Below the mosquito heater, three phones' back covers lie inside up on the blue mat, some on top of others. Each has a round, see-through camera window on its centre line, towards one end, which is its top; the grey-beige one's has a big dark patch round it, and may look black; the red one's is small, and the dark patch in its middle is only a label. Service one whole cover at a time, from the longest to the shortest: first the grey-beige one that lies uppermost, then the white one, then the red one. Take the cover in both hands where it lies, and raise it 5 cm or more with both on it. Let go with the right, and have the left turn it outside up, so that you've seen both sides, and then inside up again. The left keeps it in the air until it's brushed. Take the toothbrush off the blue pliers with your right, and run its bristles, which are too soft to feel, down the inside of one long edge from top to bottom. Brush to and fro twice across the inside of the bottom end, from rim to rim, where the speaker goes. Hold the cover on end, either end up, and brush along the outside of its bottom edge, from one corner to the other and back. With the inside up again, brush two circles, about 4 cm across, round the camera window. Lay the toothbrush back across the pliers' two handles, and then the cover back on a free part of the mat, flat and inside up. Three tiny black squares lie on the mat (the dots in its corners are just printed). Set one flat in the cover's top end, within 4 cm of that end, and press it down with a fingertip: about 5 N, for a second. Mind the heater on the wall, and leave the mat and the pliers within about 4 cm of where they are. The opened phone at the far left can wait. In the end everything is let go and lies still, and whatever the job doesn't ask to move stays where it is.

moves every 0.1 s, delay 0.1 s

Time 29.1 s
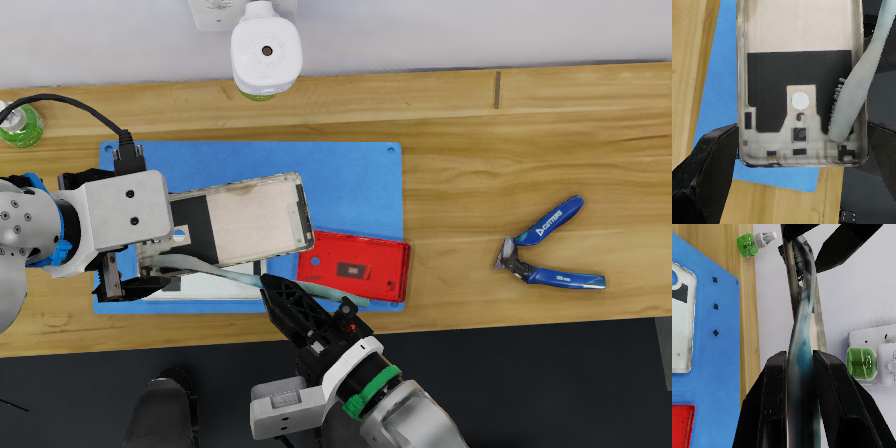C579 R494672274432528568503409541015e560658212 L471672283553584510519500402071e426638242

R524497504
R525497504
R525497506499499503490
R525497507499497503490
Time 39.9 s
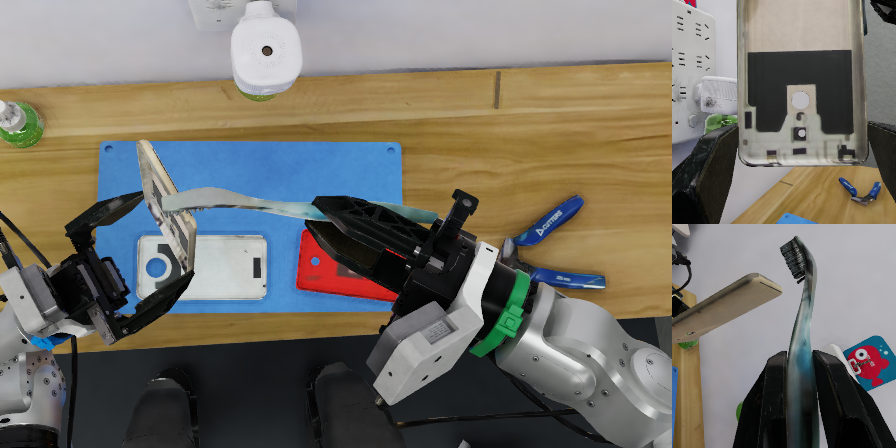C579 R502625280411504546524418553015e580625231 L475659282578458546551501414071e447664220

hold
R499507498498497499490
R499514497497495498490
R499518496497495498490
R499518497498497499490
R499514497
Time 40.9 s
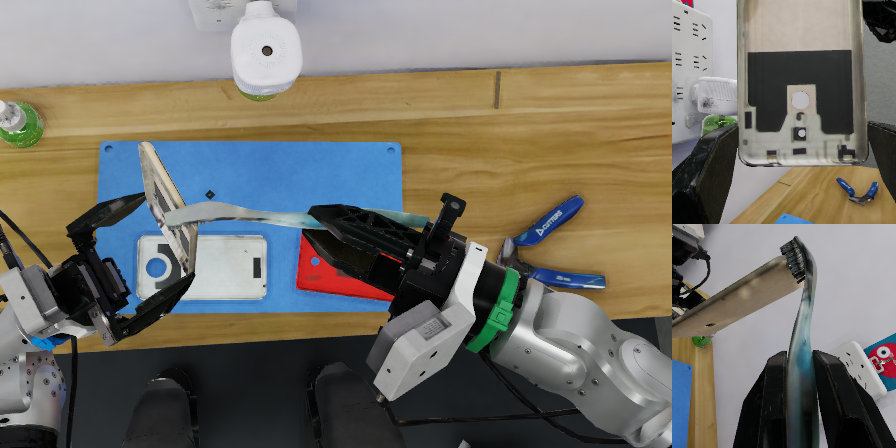C579 R501631280409506542521419555015e579629232 L475658282579458545550501413071e446663220

R490503515
R488504520 L499501501
R487506522
R487506523
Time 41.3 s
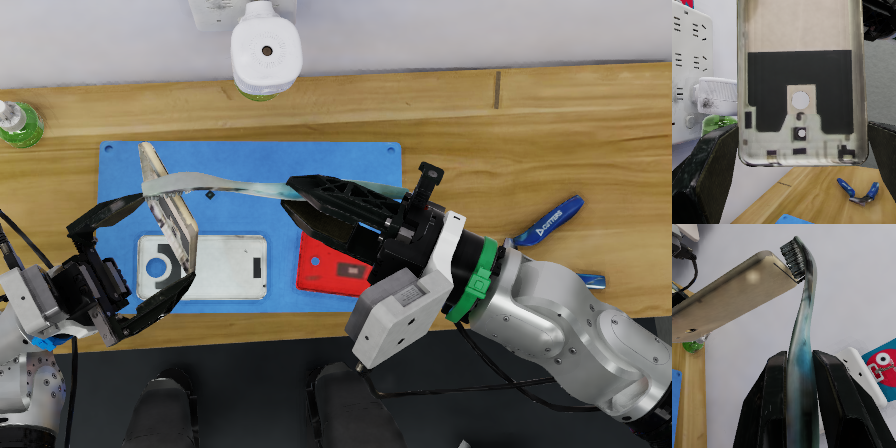C579 R497630285409504541521419555015e576633238 L475658282578458545550501414071e445663220

R488505522
R492505516
R494504512
R498503502
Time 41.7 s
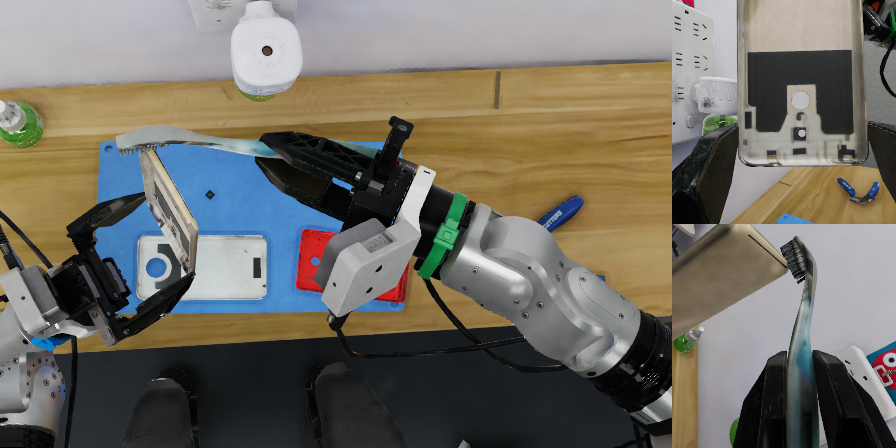C579 R493632292409506542520420556015e572636245 L475659282578458545550501414071e445663220

R501501496 Le494497500
R507500487 Le494497500
R510497481
R511495475
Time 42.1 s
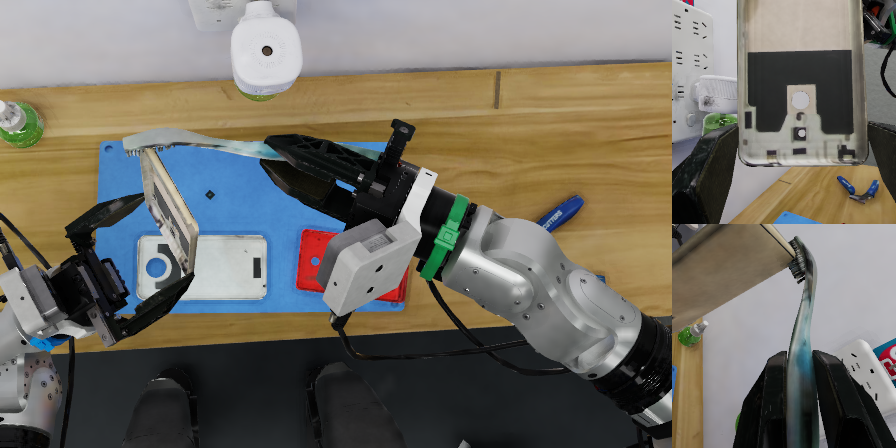C579 R495634291410508542519420556015e573635243 L475659282579458545550501414071e444662220

R511494472
R510495473
R509495475
R506494480
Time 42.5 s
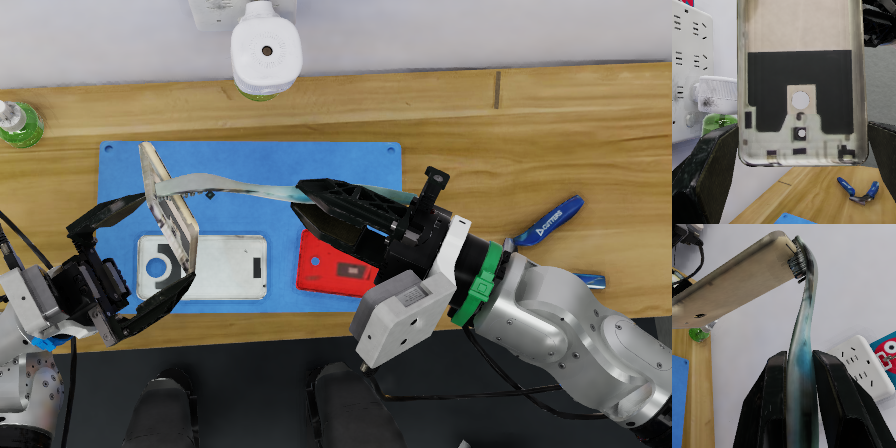C579 R500633284410508543519419556015e578631235 L475659282578458545550501414071e444662220

R503494485
R501492491
R500490495
R499482497 L500501500499500502490
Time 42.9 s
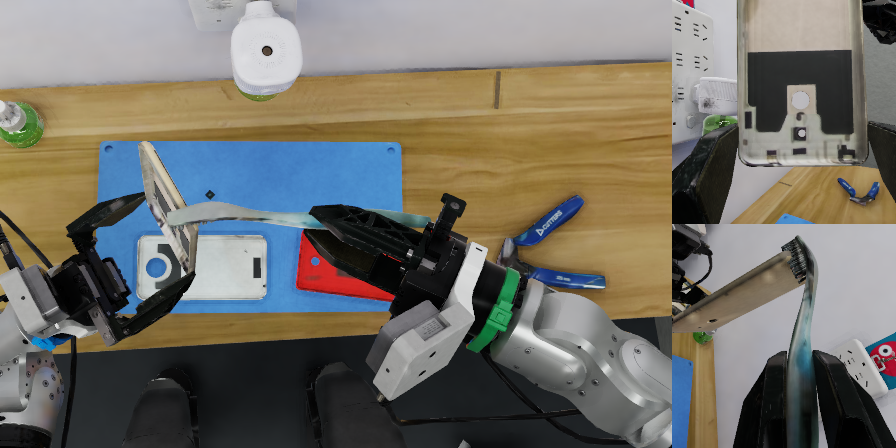C579 R502632280410507542519419555015e580628231 L475658282578458545550501414071e443662220

R499475497 L500502500
R502484500 L500507500495500508490
R506497503 L500512501492500513490e483490495
R513510509 L501515501490501519490
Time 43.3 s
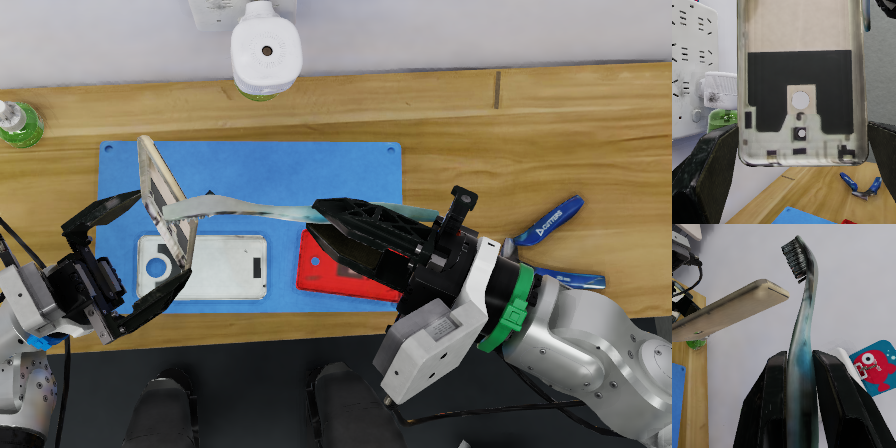C579 R502626280409506542519418554015e580624231 L474660283580463548552500414071e441661219

R518516513 L502516501489502520490
R519520515 L502517501489501520490
R519523514 L501518501488501520490
R517526512500500499490 L500518500488500521490
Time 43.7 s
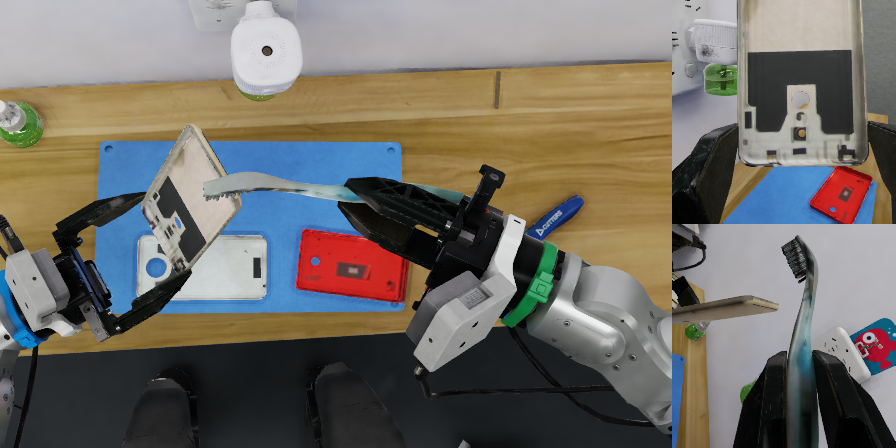C579 R508631285410505542521419555015e580627230 L474665283586490550550501414071e434656218

R516528511 L499518499488500521490
R510529506500502495490 L498517498489500521490
R506530503500504493490 L498517498489500521490
R499529497500508490490 L497517497489500521490
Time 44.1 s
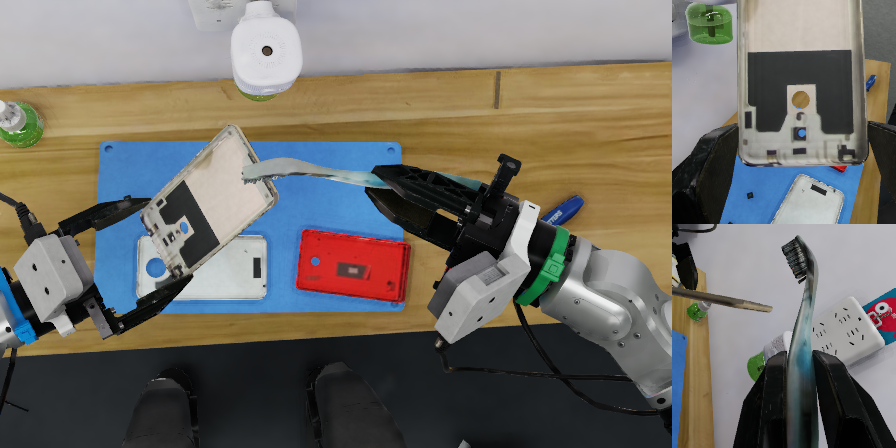C579 R513640289411508544520418554015e579633230 L473671283585519549549500413071e428650218

R494528495501510489490 L497517497488500521490
R487528490502512487490 L496517498489500521490
R483529489502513486490 L496517498489500522490
R480531487502513486490 L495517500489500522490
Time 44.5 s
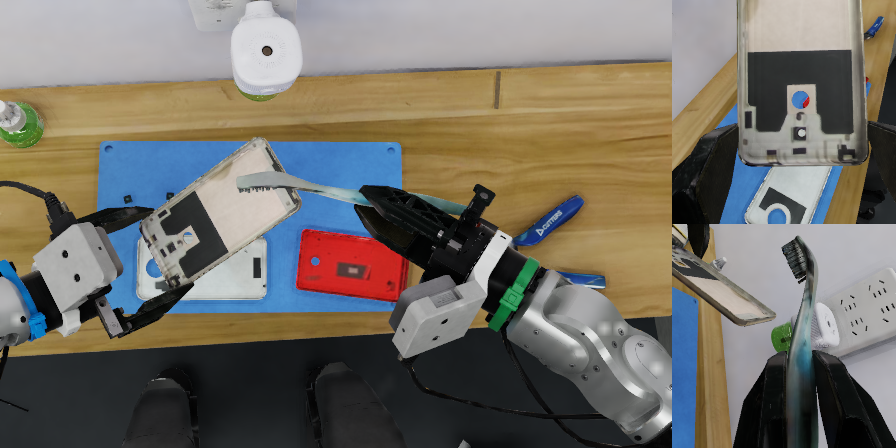C579 R511651287419520555515416552014e579635228 L473677282578546543548500412071e424645222

R479532487502513486490 L494517502489499522490
R480533489502512487490e477540502 L493518506489499521490
R482532490502510488490e475537500 L492517507489499520490
R488525492501507490490 L492514507492499516490
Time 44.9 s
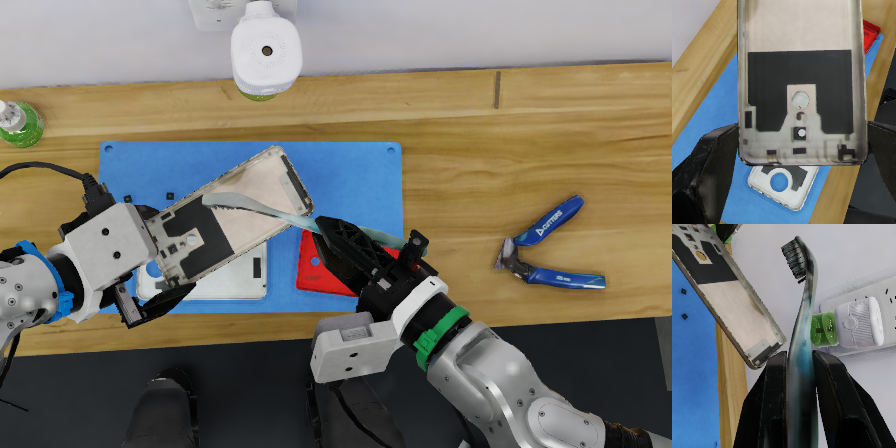C579 R504662284433530567510413549014e573645228 L473682283565568534547500412071e423642229

R492521494501504493490 L492512505493498512490
R494519496500503495490 L492510506495498509490
R493517496500501497490 L494506507497498508490
R493513496501500498490 L494504507498498507490
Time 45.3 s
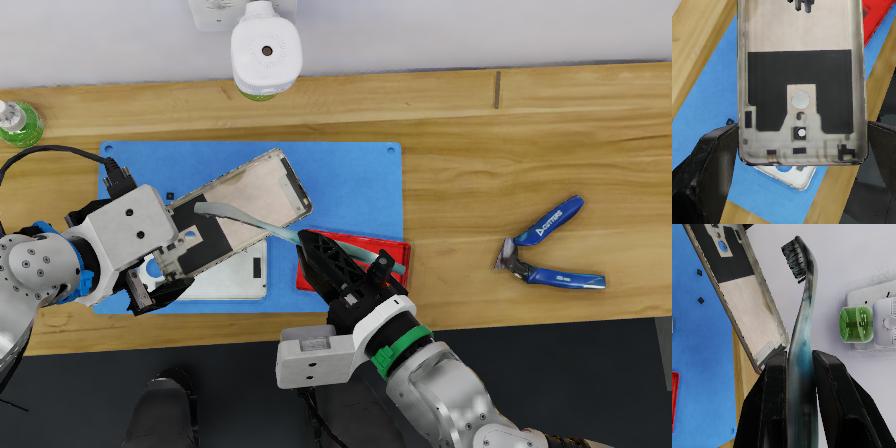C579 R501670283440536572505412548014e567653228 L472686284555579528547499412071e425642236

R494510496501500499490 L495502507499498506490
R493507496 L495502507500499505490
R494506496 L496501506500499503490
R495507496 L496499506
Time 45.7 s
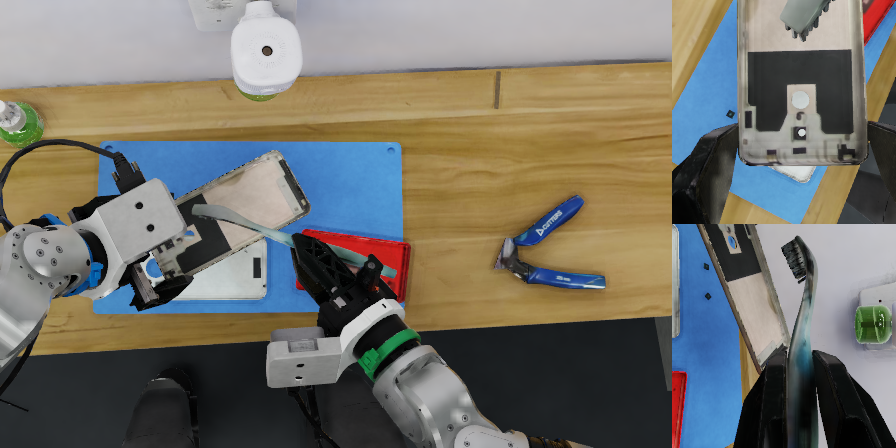C579 R500674283442536573504412547014e565654228 L471687285550583525547499412071e426642239

R495507496500499500490 L497498507
R494506495 L497498507
R495503495 L497497507
R496499495 L498497505
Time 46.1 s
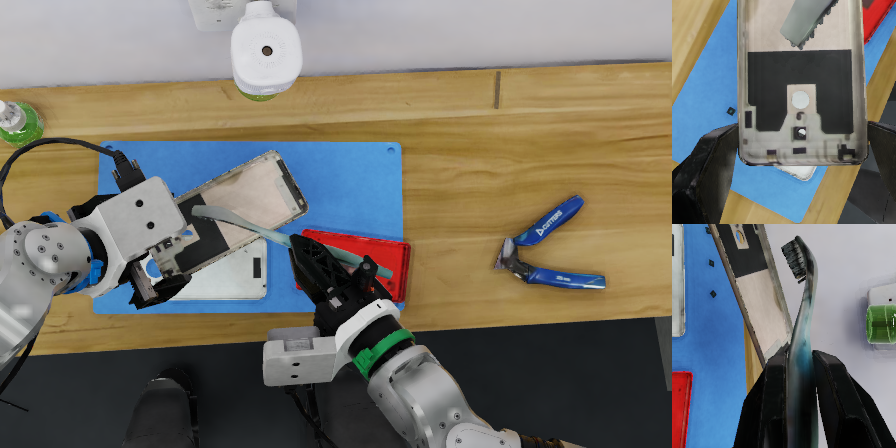C579 R500677283443537573504412547014e564655228 L471688285549584525547498412071e427642239

R496498495 L499497504
R496498495 L499498503
R496498495
R496498496
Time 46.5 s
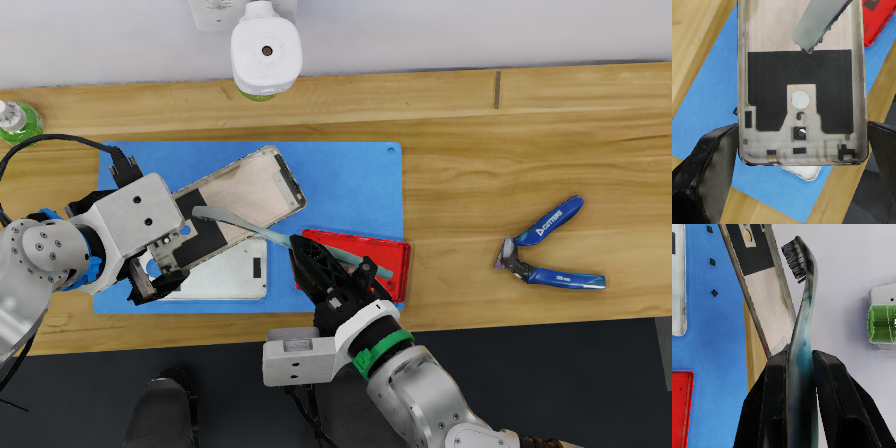C579 R500677283443537573504412547014e564655228 L471687286549583526548500412071e427642240

R497499497
R499499498
hold
hold
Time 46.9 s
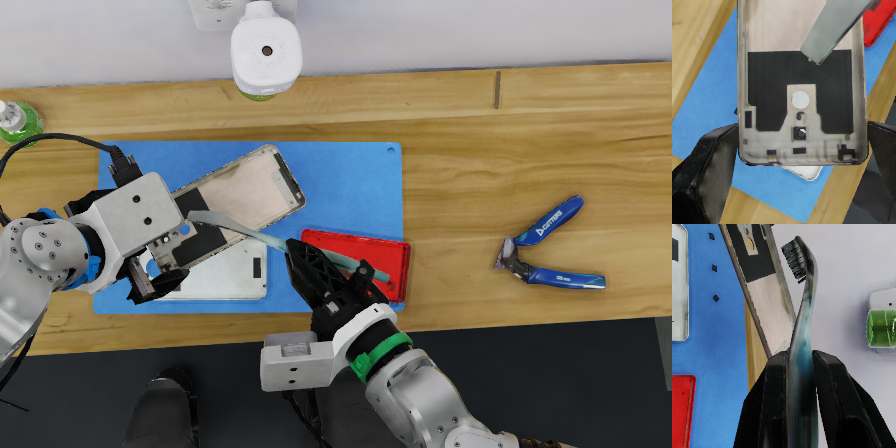C579 R499677282442536573504412547014e564655227 L470687286549583526548500412071e427642240

hold
hold
R499508499498500500490
R498515498496500500490
R498520498496500500490
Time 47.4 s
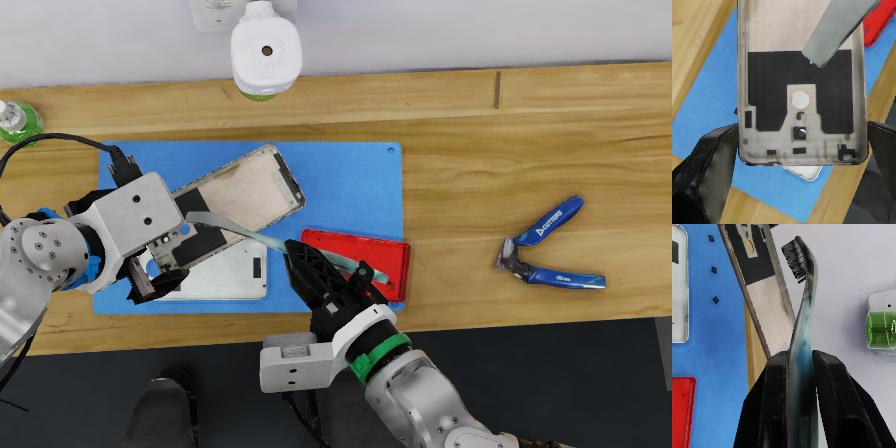C579 R499677282442536573504412547014e564656227 L470687286549583526548500412071e427642240

R498520498497500500490
R498517498
R499515498
R499511498
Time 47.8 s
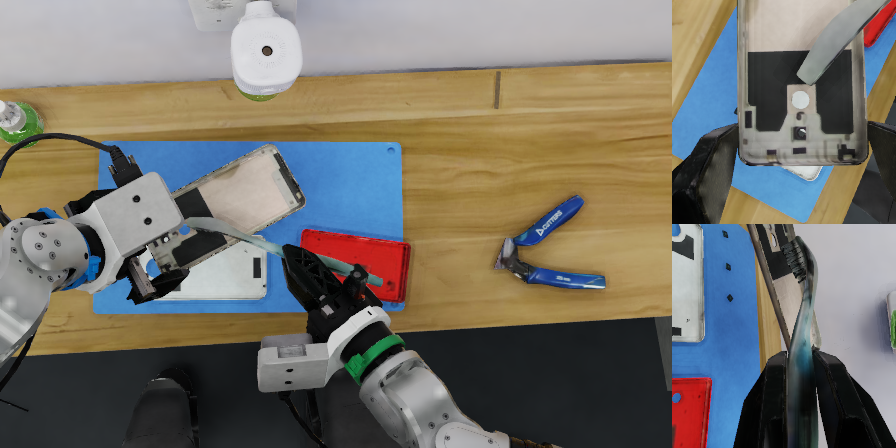C579 R498683282442537572504413548014e563657227 L470687286549583526548500412071e427642240

R499508499
R497504505498500499490
R496501511497500497490
R493500515497500496490
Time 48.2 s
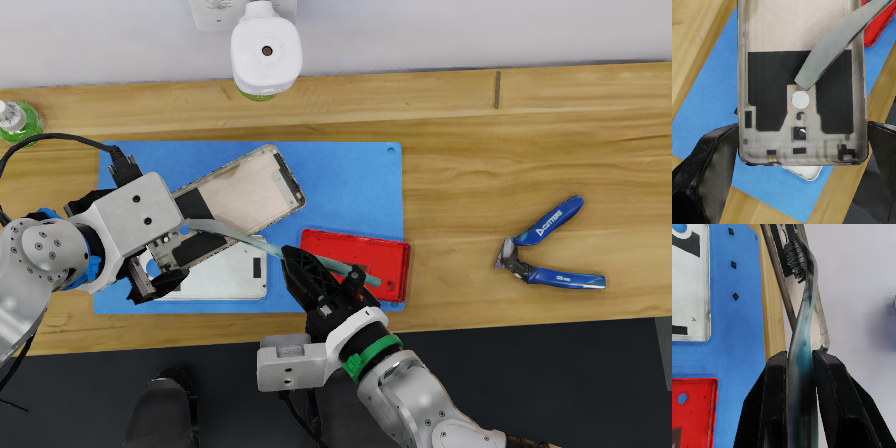C579 R498684282442538572503413549014e562657227 L470687286549583526548500412071e427642240

R490500514497501496490
R488501510498501497490
R485501505
R485502500
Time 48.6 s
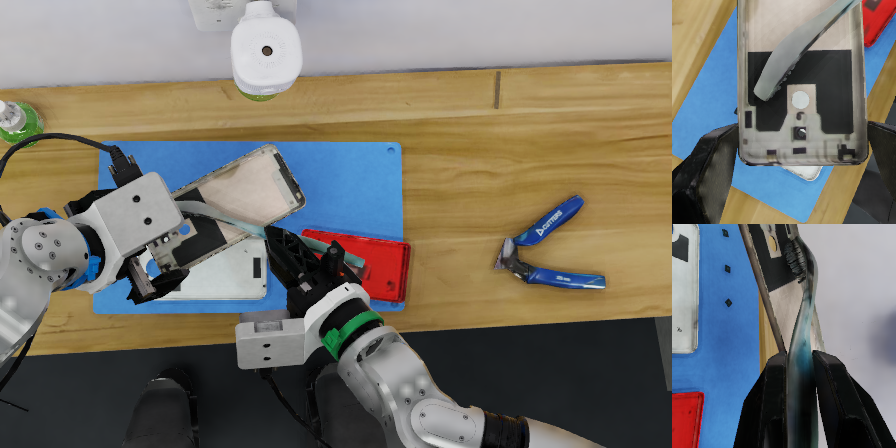C579 R493684286443542571500414551014e558658232 L470687286549583526548500412071e427642240

R486502496
R489503491501501501490
R491502488501500502490
R497502485501500503490
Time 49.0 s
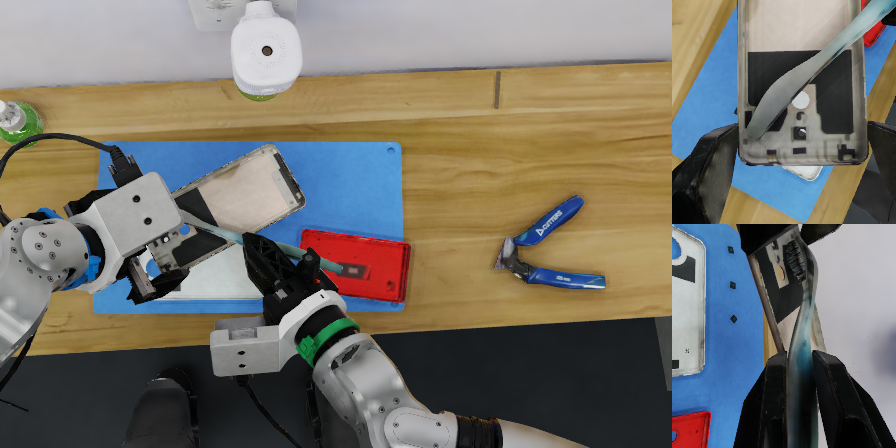C579 R489685284443542571500414551014e554660232 L470687286549583526548500412071e427642240

R500501484501500504490
R505501484502500505490
R509502486502499504490
R512502490501499503490
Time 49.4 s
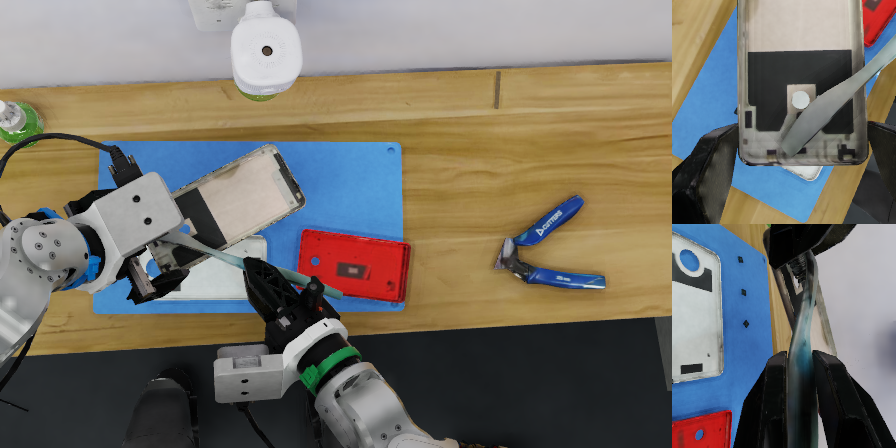C579 R490686279442538572505414550014e556661227 L470687286549583526548500412071e427642240

R512502494500499503490
R513500501
R513499505
R510497510498500499490
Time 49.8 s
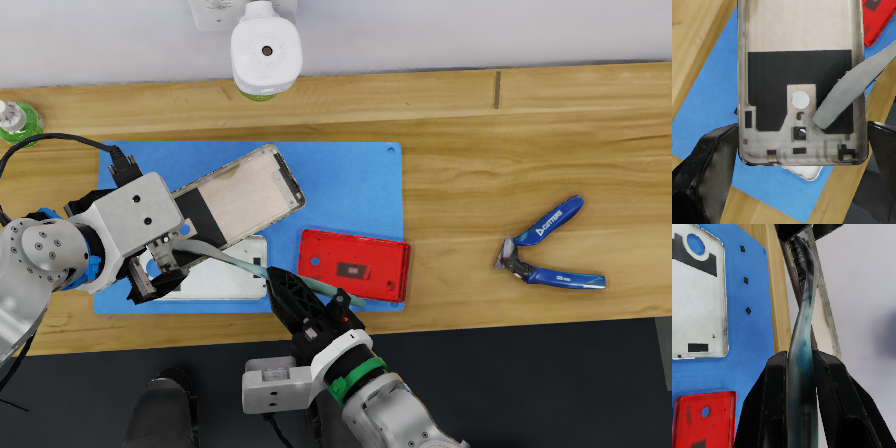C579 R495686277441536572505413548014e561659225 L470687286549583526548500412071e427642240

R508496514
R502496516498500497490
R499497517498500496490
R493498516497500496490
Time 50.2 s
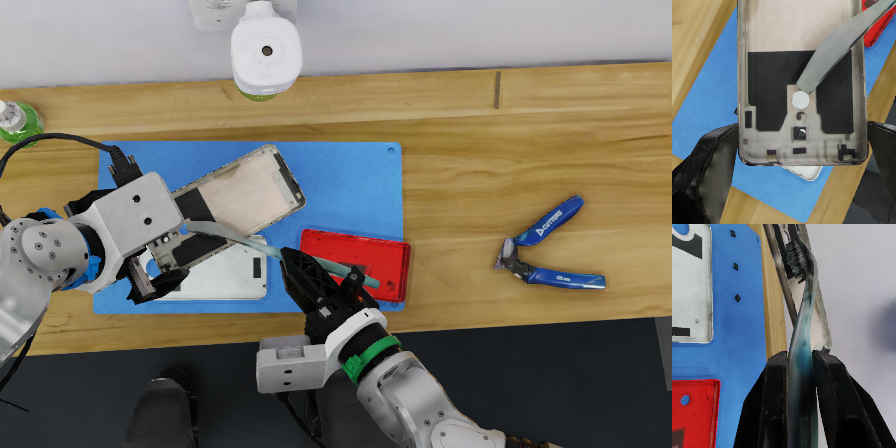C579 R497685282441538572503413549014e562657228 L470687286549583526548500412071e427642240

R490499515497501496490
R488501510497502497490
R486502505498501497490
R485502499500500498490
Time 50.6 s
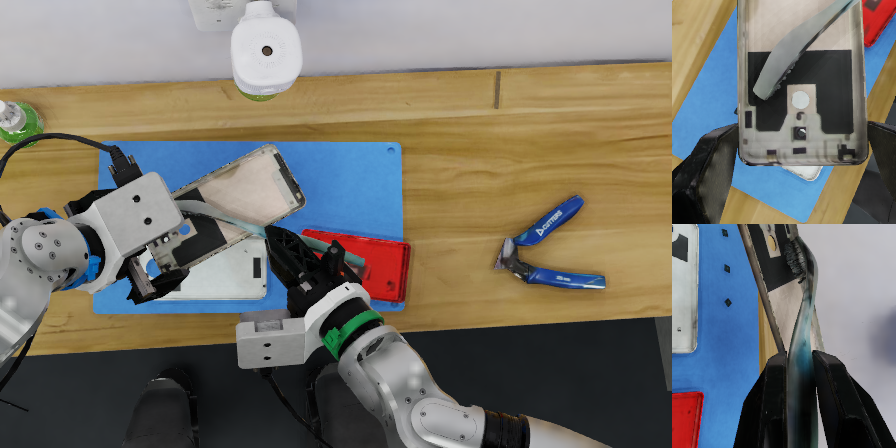C579 R493684286443542571500414551014e558658232 L470687286549583526548500412071e427642240

R486502496501500500490
R489503491
R492503488501501502490
R497503485501501503490e498505483
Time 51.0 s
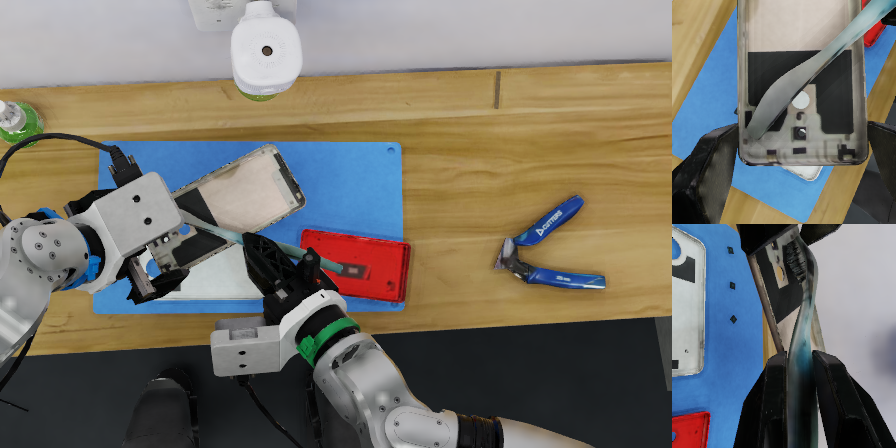C579 R489685284443542571500414551014e555660232 L470687286549583526548500412071e427642240

R500501484501500504490
R505501486502499504490
R508500487502499505490
R513502492502500504490
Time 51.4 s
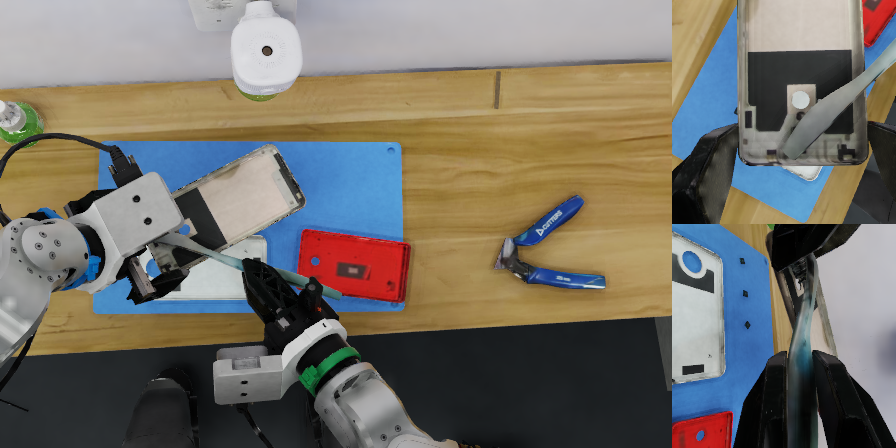C579 R490686278442539571504414550014e556661227 L471687286549583526548500412071e427642240

R513502495500499504490
R513500501499499502490
R513498504499500500490
R510496510498500499490
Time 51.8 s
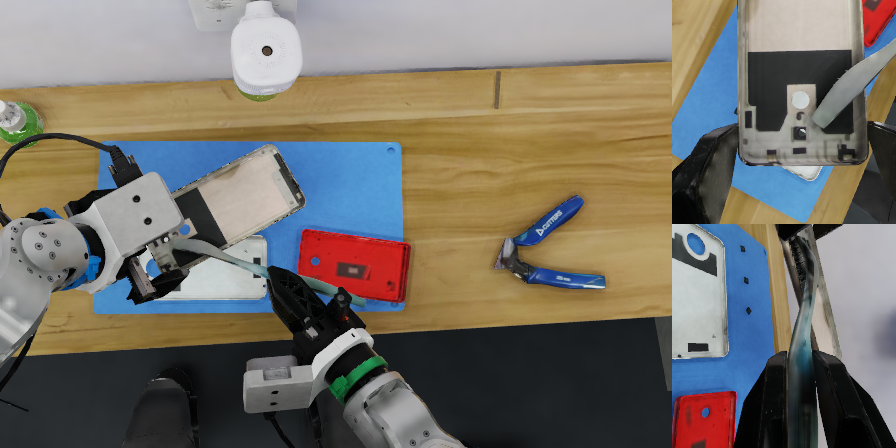C579 R495686278441536572505413548014e561659224 L471687286549583526548500412071e427642240

R508497513498500498490
R502497516497500497490
R498497517498500497490
R493498516498501496490
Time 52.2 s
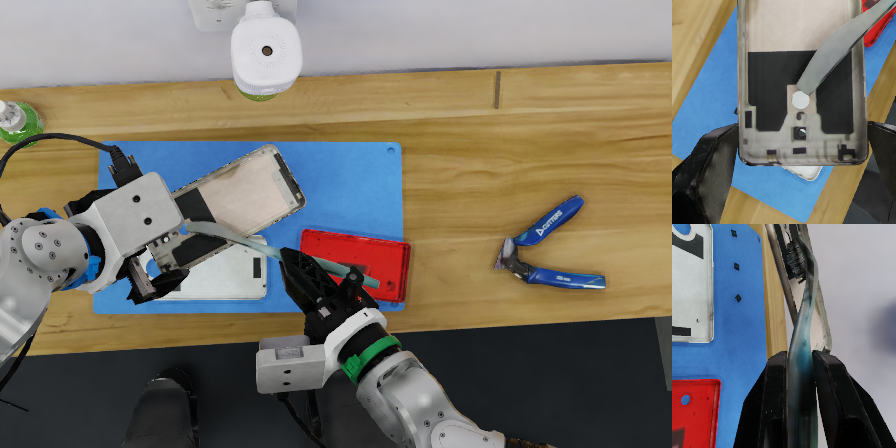C579 R497685282442538571502413549014e562657227 L471687286549583526548500412071e427642240

R490500514497501496490
R494499509497501497490
R498495504
R501485502
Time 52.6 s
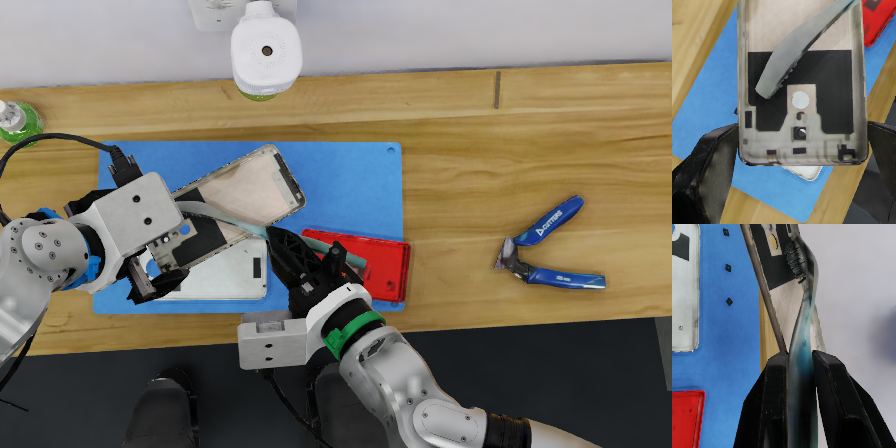C579 R495684286443542570500414552014e559658232 L471687286549583526548500412071e427642240

R500474502
R500479502
R500489502
R501497502
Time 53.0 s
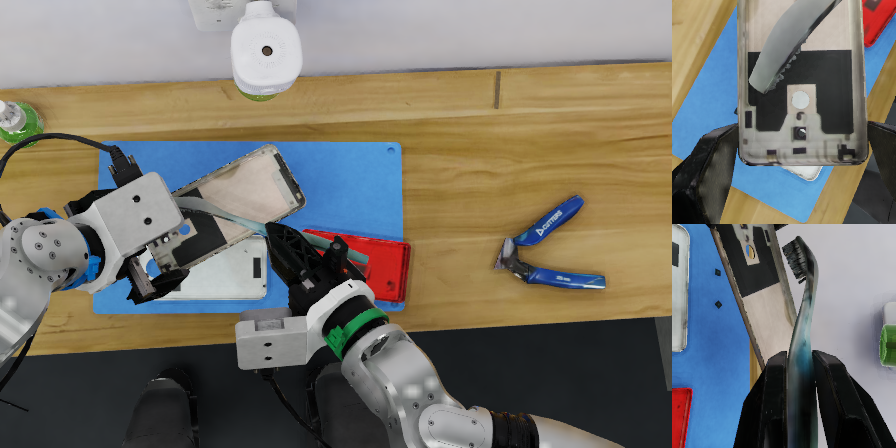C579 R494678286443543570500415552014e560657233 L471687286549583526548500412071e427642240

R500498502
R500498502
R500498502
hold
hold
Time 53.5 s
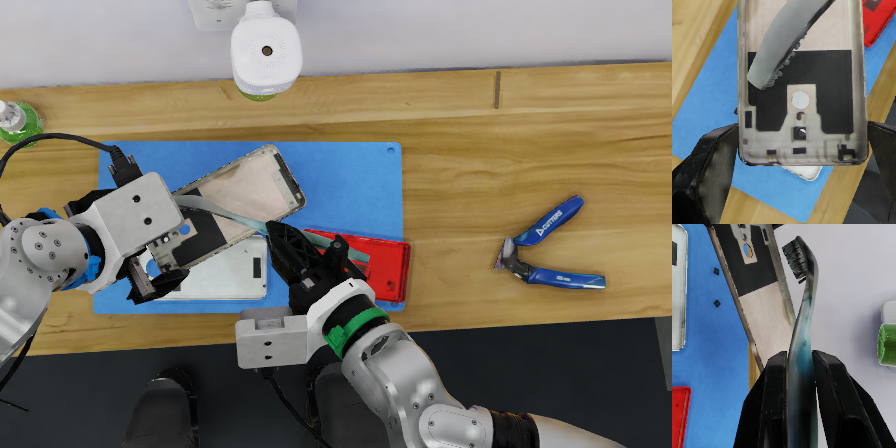C579 R495678286443543570499414552014e559657233 L471687286549583526548500412071e427642240

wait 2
R503500501499502502490
R507501501497505504490
R517501501493510508490
R525503501490513511490
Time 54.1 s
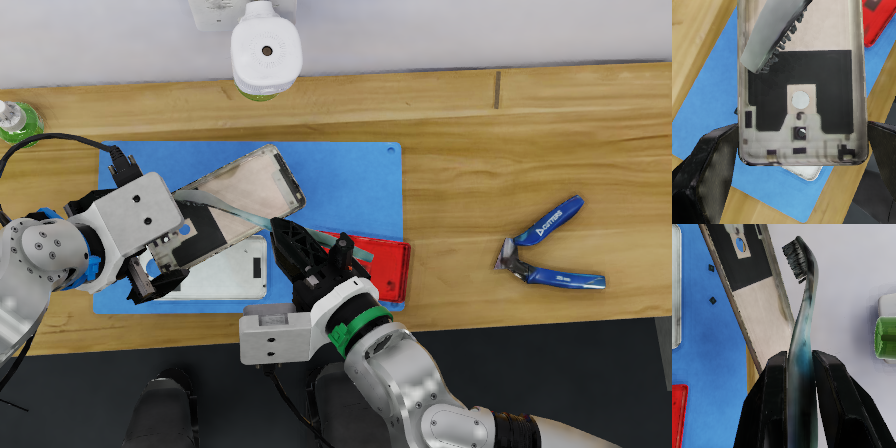C579 R496677287445543572503415553014e560657232 L471687286549583526548500412071e427642240

R534501503489516514490
R539501504489516514490
R525499503493510510490
R525498503494509510490
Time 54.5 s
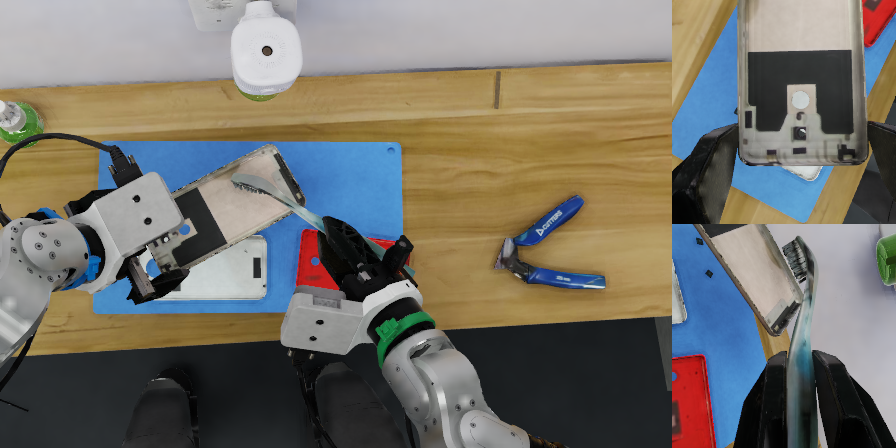C579 R508678287453545576525424560014e563657224 L471687286549583526548500412071e427642240

R531500503492511511490
R531502501492510510490
R531500503493510510490
R535501503493510510490
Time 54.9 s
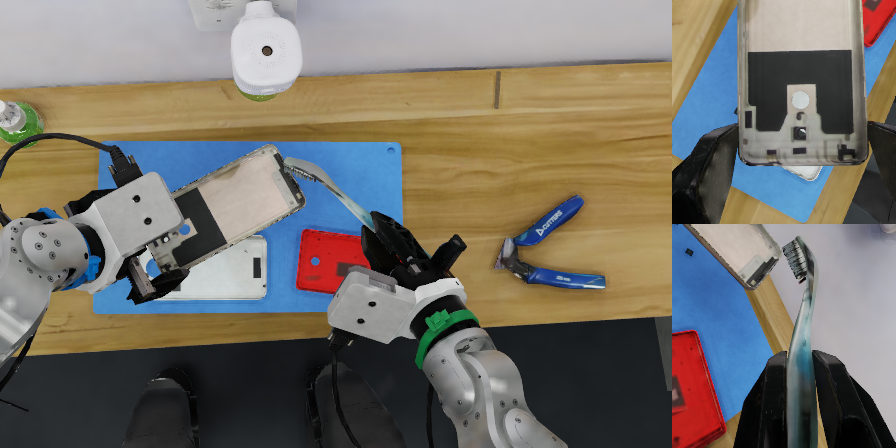C579 R518678289458546578540432562014e566655218 L471687286549583526548500412071e427642240

R535502503493510510490
R536505503492511510490 L500500501
R538506503491511510490 L501501501500501501490
R538507503491511510490 L501501501
